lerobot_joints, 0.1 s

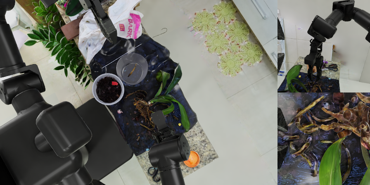R joints 69 -119 -70 -132 -67 67 25, 352 -197 15, 4 18 -98, 98 -19 0, 24. L joints 32 118 52 -88 61 -63 -71, 361 144 459, -4 -86 -50, -8 51 -86, 24. Camera 271 -133 1198, 8 13 -99, 83 -55 0
{"right_j1.pos": 69.4, "right_j2.pos": -118.7, "right_j3.pos": -70.2, "right_j4.pos": -131.6, "right_j5.pos": -66.9, "right_j6.pos": 66.7, "right_j7.pos": 24.8, "right_grip.pos": 25, "left_j1.pos": 31.9, "left_j2.pos": 118.1, "left_j3.pos": 52.1, "left_j4.pos": -87.5, "left_j5.pos": 60.9, "left_j6.pos": -63.4, "left_j7.pos": -70.7, "left_grip.pos": 26}

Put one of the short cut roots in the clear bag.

{"right_j1.pos": 69.4, "right_j2.pos": -118.7, "right_j3.pos": -70.1, "right_j4.pos": -131.6, "right_j5.pos": -66.0, "right_j6.pos": 66.4, "right_j7.pos": 25.7, "right_grip.pos": 1, "left_j1.pos": 31.9, "left_j2.pos": 118.1, "left_j3.pos": 52.1, "left_j4.pos": -87.5, "left_j5.pos": 60.9, "left_j6.pos": -63.4, "left_j7.pos": -70.7, "left_grip.pos": 26}
